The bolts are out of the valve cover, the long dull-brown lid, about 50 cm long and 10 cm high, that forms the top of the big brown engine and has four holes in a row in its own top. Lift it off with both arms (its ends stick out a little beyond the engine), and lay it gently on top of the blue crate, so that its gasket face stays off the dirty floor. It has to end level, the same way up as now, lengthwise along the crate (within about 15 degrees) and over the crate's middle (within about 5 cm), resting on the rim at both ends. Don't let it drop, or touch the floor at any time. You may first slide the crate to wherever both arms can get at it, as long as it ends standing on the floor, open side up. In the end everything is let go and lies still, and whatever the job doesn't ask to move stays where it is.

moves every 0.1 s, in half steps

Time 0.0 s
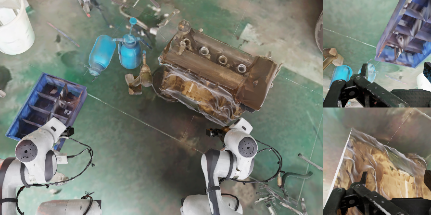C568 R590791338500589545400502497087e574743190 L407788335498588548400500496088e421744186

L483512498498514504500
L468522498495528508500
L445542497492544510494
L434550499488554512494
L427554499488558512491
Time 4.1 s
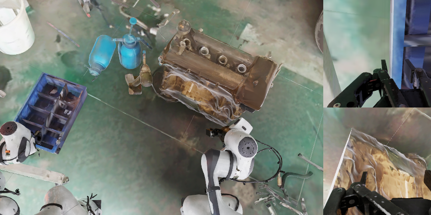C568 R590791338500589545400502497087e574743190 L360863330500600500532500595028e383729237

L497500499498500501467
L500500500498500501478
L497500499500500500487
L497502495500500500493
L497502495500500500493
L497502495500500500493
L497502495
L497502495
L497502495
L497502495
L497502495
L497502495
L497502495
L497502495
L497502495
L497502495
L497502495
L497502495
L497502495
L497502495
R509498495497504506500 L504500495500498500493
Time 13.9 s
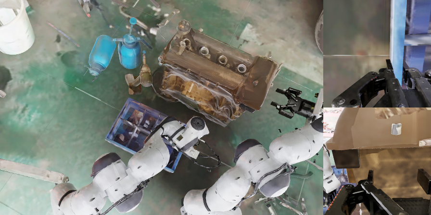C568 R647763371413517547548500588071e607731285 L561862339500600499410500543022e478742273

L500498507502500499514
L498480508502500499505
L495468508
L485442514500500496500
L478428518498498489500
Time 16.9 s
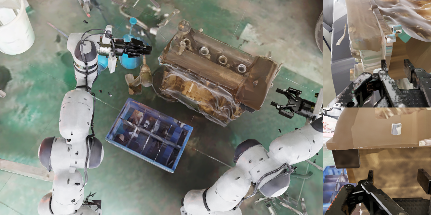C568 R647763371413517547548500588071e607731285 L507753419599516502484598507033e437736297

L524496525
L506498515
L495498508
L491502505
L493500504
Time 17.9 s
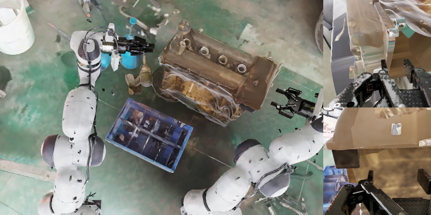C568 R647763371413517547548500588071e607731285 L510753422599515503484599507033e439738300

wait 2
R485500506 L514502504
R469500514 L530502508
R455500522 L544504511
R453498523 L545504513
R473498513 L523502507
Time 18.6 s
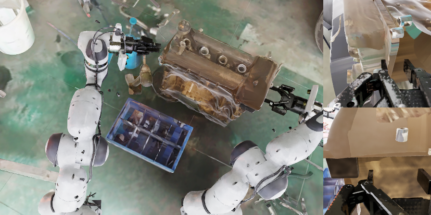C568 R639763374413517546547500588071e603728283 L518754423599515503484599507033e441740301

R478500513 L519500505500502500500
R479500512 L521500504
R475500512 L524500505
R479498512 L520502507
R486498508 L514500504
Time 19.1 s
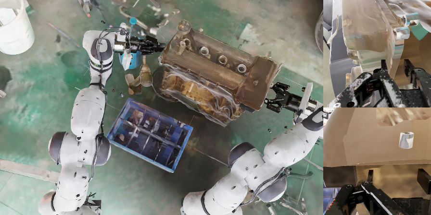C568 R634763377413517547547500588071e600726281 L523754424599515502485598508033e443742302

R486500508499502498500 L513500502
R488500507 L513500502
R489498504 L509500504
R495494503 L505500504500500500468
R497490502 L502500503500500500468
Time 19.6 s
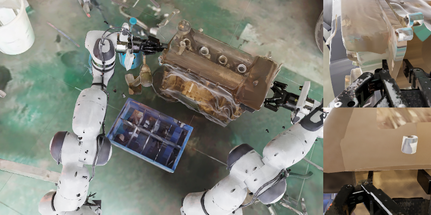C568 R631763379414517547548499588071e599725279 L525754424599515502484598508025e444742303

R500488500 L501498502500500500471
R500488500 L501498502499500498481
R501496502 L501494502499500498485
L501494502499500498485
L501494502500500500485
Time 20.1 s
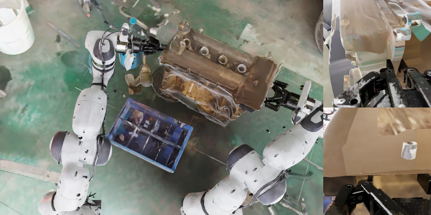C568 R631761378414517547548499588071e599725279 L525755424599516502484598507015e444742303

L501494502
L500494500
L502496499
L502496499
hold
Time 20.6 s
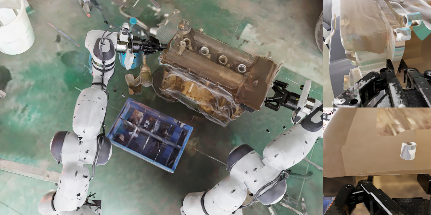C568 R632761379414518547548500588071e599725279 L525754424599516502484598507015e444743303

hold
hold
hold
R500492500 L501492497
R500484500 L501484497
R498470501 L501472497
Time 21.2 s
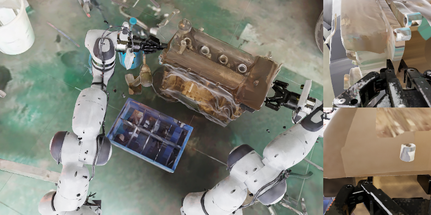C568 R632761379414518547548500588071e599725278 L525752424599516503484598507015e444742303

R498456501 L500464500
R494438497 L495458496
R489428490 L492454491
R479436468 L480462470
R469448451 L473472453
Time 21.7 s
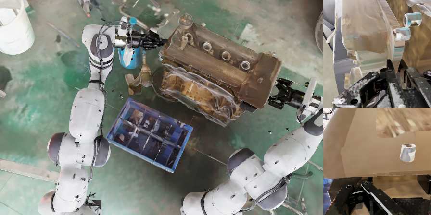C568 R630751375414519547548501588071e597723272 L524741421599515502485599507015e442739299

R457462430 L459486431
R453466423 L454492422
R447474413 L447498410
R441478407 L443502403
R435482406 L437506400
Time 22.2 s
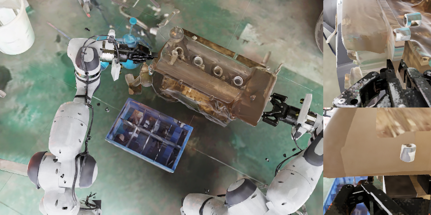C568 R618749354414519547548501588071e591718245 L512739400599515502484599507015e433724279

R434482407 L436508403
R429486414 L429510412
R424490422 L425512416
R416492431 L414516425
R410494437 L408516431
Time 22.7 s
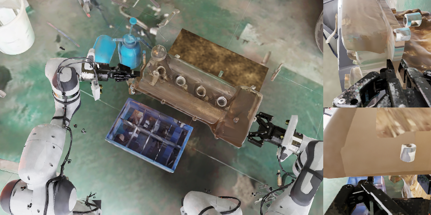C568 R600751334414519547548501588071e579724216 L493741378599515503484599507015e421718258

R404500452 L405524445502500499490
R403508462505498504500 L403530453
R413530475 L411552464500498500490
R423544480505498504500 L419566469
R439564487 L437584476
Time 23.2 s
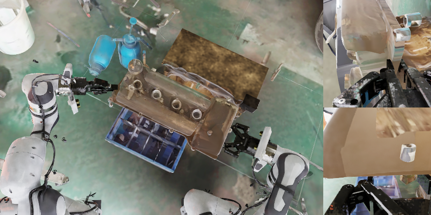C568 R580761326413519545546501589071e567734201 L472751369599516505484598507015e415717249

R447568489 L446590483
R461576497505498504500 L459596489501500497490
R468580500505498504500 L465600492
R474582504504498502500 L471600494
R478582506506498503500 L475600496502500499490
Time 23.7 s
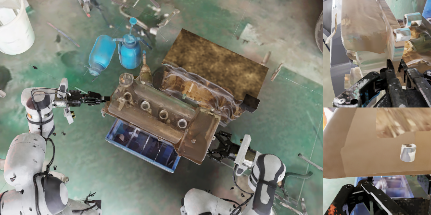C568 R569789324413520545546501589071e566733202 L461779367599516506484598506015e416718257

R482580508506498503500 L478600499
R484582509505498504500 L480600498
R483584510505498504500e550452577 L480600498502500496490
R484582512506498506500e557450597 L480598498
R485584514506498506500 L480598498
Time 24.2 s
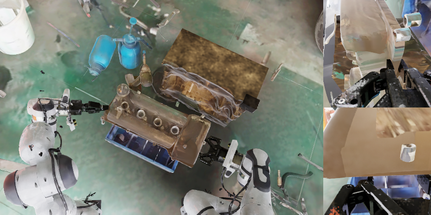C568 R565816325412519544545501589071e577723221 L457807367598517507483598507015e421722274

R485586514505498504500 L479596501501498497490
R486584515506498503500 L481596499
R486584515506498503500 L481596499
R487578517505498504500 L482588501e495546575
R489570516506498506500 L484580500e490546566
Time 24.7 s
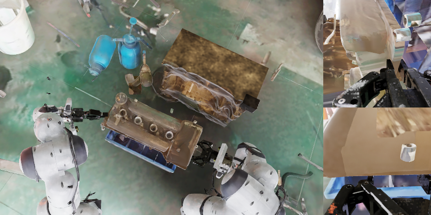C568 R561842327411520542543501590071e590719260 L453834368598517508483598506015e424732294

R490550515508500505500 L486560499
R494544513505500504500 L489550497
R495526512505502504500 L491536496
R495516512506500506500 L490526494
R496500509506500503500 L491508493
